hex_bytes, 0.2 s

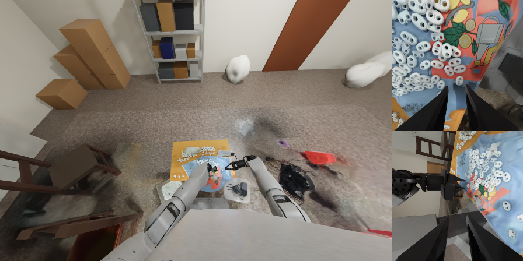R 239 937 227, -90 39 -19, 35 91 23, 31. L 60 1037 203, 0 100 1, 24 1 -97, 30. Base. Camera 1072, -1 84 54, 100 2 0

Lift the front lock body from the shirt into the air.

8018067ED7F8808806A3D7FD805811805801810A5E800800800
